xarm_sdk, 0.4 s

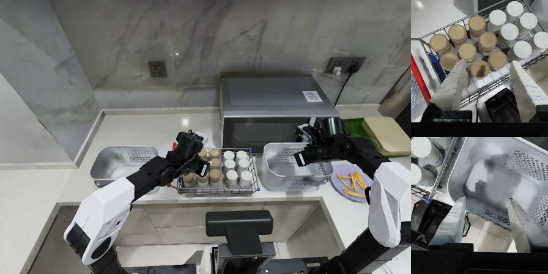R 358 -286 236, 53 21 -82, 36 -93 0, 57. L 340 72 252, 62 -41 -67, -55 -83 -1, 56. Camera -94 66 835, 69 -1 -73, -3 -100 -1
right.set_servo_cartesian([358.1, -285.8, 236.3, 179.9, -34.9, 21.3])
right.set_gripper_position(483)
left.set_servo_cartesian([339.8, 72.4, 252.5, -179.5, -48.0, -34.0])
left.set_gripper_position(474)

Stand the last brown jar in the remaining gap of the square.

finish()
